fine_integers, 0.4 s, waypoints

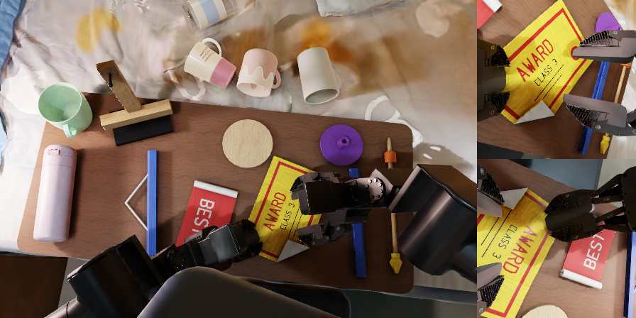R 275 -83 121, -11 48 -87, 97 23 1, 59. L 224 0 87, 33 -61 -72, -88 -47 0, 0. Camera 164 24 925, 26 3 -97, 10 -99 0
27458,-8264,12073,-16797,-21243,-4486,5869,22392,-3,8726,22360,-13468,8966,0

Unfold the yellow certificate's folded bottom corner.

21780,-7709,12056,-14059,-22755,-3777,5748,22166,286,8243,22462,-13491,8788,0
